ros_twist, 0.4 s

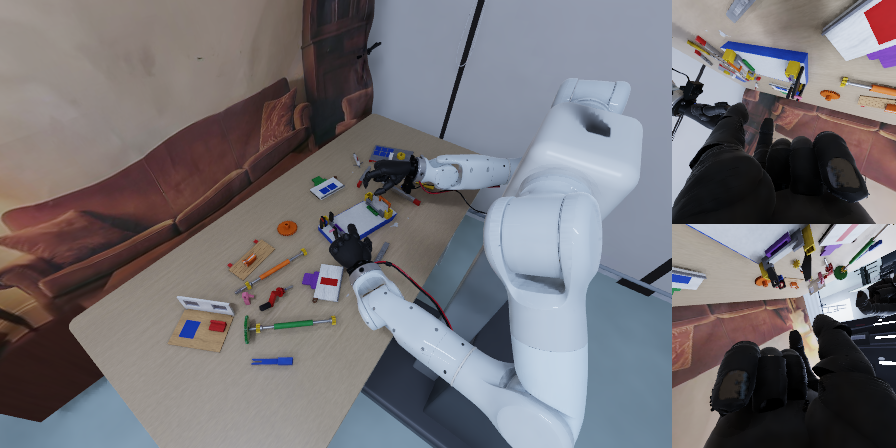R 410 -46 191, 4 95 -31, -95 -6 -30, 29, tips 6 -130 190, 6 -167 192, -6 -136 119, 4 -135 105, 26 -135 103. L 344 120 167, 8 -93 -35, 98 1 19, 34, tips 12 131 193, 16 176 191, -2 143 106, 14 142 90, 39 133 86. Camera 75 610 843, 39 -54 -75, -81 -59 0

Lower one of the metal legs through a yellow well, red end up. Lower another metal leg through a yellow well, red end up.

right_twist: {linear: {x: 0.065, y: -0.086, z: -0.038}, angular: {x: -0.55, y: 0.05, z: -0.03}}
right_gripper: {position: 0.028}
right_thumb: {thumb_x: 0.000, thumb_y: 0.000, thumb_z: 0.000}
right_index: {index_x: 0.000, index_y: 0.000, index_z: 0.000}
right_middle: {middle_x: 0.000, middle_y: 0.000, middle_z: 0.000}
right_ring: {ring_x: 0.000, ring_y: 0.000, ring_z: 0.000}
right_little: {little_x: 0.000, little_y: 0.000, little_z: 0.000}
left_twist: {linear: {x: -0.049, y: -0.018, z: -0.101}, angular: {x: 0.41, y: 0.22, z: 0.16}}
left_gripper: {position: 0.034}
left_thumb: {thumb_x: 0.000, thumb_y: 0.000, thumb_z: 0.000}
left_index: {index_x: 0.000, index_y: 0.000, index_z: 0.000}
left_middle: {middle_x: 0.000, middle_y: 0.000, middle_z: 0.000}
left_ring: {ring_x: 0.000, ring_y: 0.000, ring_z: 0.000}
left_little: {little_x: 0.000, little_y: 0.000, little_z: 0.000}
